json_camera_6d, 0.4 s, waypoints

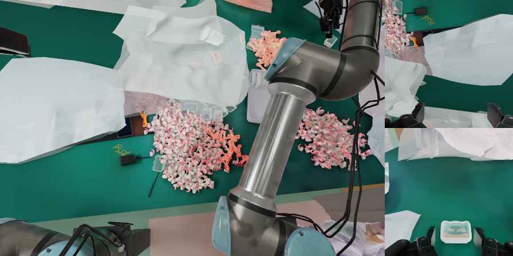R 567 -391 948, 43 65 62, -63 71 -30, 59. L -328 -131 401, -7 -13 99, -100 4 -6, 88. Camera 771, 4 -36 -93
{"right": {"position": [0.567, -0.391, 0.948], "rotation": [0.639, 0.261, -0.724, -0.635, 0.710, -0.304], "gripper": 0.059}, "left": {"position": [-0.328, -0.131, 0.401], "rotation": [0.031, 0.991, 0.131, -0.997, 0.040, -0.064], "gripper": 0.088}}

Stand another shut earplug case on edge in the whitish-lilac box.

{"right": {"position": [0.567, -0.374, 0.974], "rotation": [0.645, 0.258, -0.719, -0.627, 0.717, -0.305], "gripper": 0.069}, "left": {"position": [-0.328, -0.131, 0.401], "rotation": [0.031, 0.991, 0.131, -0.997, 0.040, -0.065], "gripper": 0.088}}
